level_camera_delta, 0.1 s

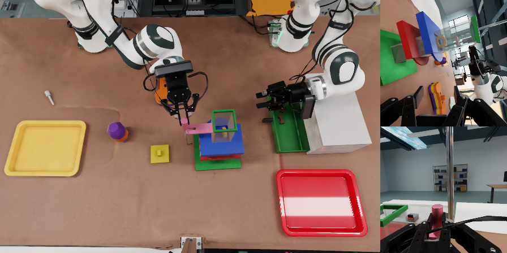R -36 710 288, 18 4 -98, -98 1 -18, 22. L 245 813 412, -97 21 -12, -23 -95 23, 62. Camera 1039, -2 93 35, 100 2 0

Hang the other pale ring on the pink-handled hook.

R503504497501501500478 L500500500500500500499
